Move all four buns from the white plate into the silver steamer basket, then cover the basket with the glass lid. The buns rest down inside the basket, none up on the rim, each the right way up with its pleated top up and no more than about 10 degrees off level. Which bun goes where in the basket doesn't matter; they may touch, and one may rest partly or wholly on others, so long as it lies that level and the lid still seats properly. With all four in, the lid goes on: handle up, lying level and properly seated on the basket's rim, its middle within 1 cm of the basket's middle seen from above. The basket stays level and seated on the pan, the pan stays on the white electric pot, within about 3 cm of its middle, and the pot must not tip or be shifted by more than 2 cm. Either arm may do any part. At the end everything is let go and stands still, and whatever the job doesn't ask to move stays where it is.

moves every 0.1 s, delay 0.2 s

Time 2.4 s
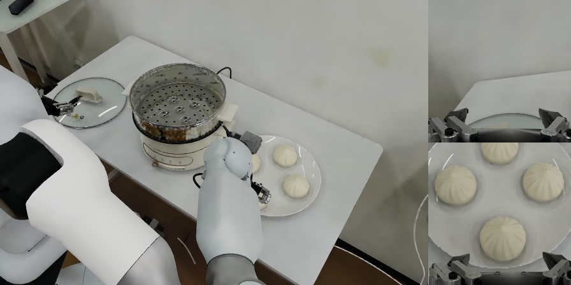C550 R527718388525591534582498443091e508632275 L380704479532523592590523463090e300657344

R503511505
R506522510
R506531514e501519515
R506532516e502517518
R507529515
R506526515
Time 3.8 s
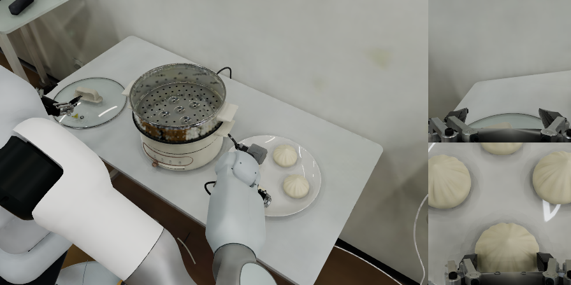C550 R532739396524591534583499444068e509642285 L380704479532523592590523463090e300657344

R500490501
R500481501
R502467501
R502460500e514469496
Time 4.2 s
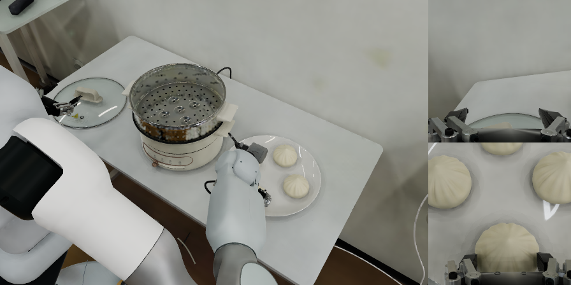C550 R532737396524591534583500444068e509640284 L380704479532523592590523463090e300657344

R503455501e516464497
R507453499
R506470500
R504489501
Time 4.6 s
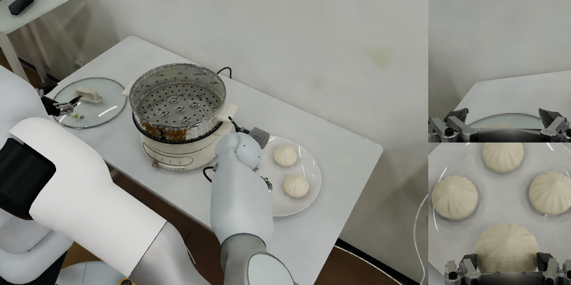C550 R531722396523591534582500443068e513631283 L380704479532523592590523463090e300657344

hold
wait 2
R494487508
R489475516500498500490
R483460530502497500490
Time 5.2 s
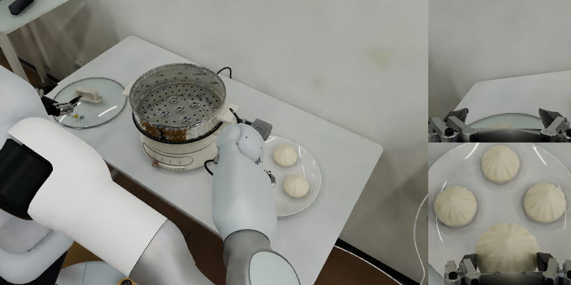C550 R532716396524591533582498443068e515627284 L380704479532523592590523463090e300657344

R484452532501497499490
R483446537502496498490
R483445538502495499490
R479450542502495499490e516483538
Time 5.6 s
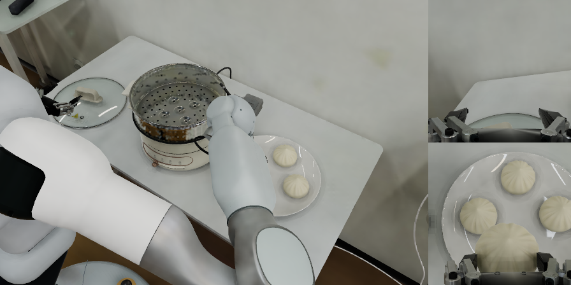C550 R525702404522592533584499445068e519623291 L380704479532523592590523463090e300657344

R480452545502496498490
R476466543503496500490
R477478539502496500490
R478485534e506491539
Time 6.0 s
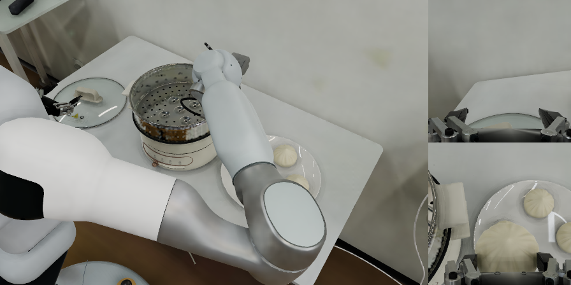C550 R517685419521591535586499450068e525618305 L380704479532523592590523463090e300657344

R483490526e505485528
R486492525501498499490
R483495529
R476497534501497501490
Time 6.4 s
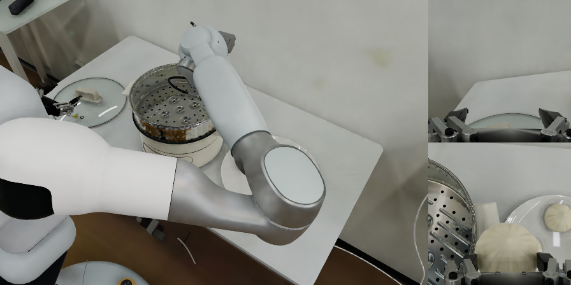C550 R510679431521591536587499452068e526616320 L380704479532523592590523463090e300657344

R481498525501497501490e501486528
R482499524e500481529
R484496529500499499490
R478496534
